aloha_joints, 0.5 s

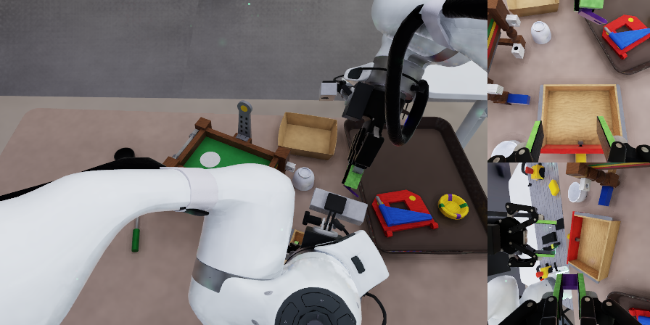R joints -11 13 21 -98 23 71 -65, 421 -237 191, -69 32 -65, 66 -10 -74, 22. L joints -77 7 7 -120 48 141 -86, 301 -170 131, 57 -18 -80, -29 -96 1, 70. Camera 12 -52 743, 63 2 -78, 3 -100 0
[-1.339, 0.122, 0.129, -2.094, 0.842, 2.466, -1.502, 0.80, -0.192, 0.233, 0.359, -1.717, 0.407, 1.234, -1.133, 0.25]

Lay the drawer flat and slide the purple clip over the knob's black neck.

[-1.296, 0.006, 0.164, -2.185, 0.769, 2.483, -1.391, 0.80, -0.201, 0.223, 0.376, -1.768, 0.419, 1.239, -1.293, 0.00]
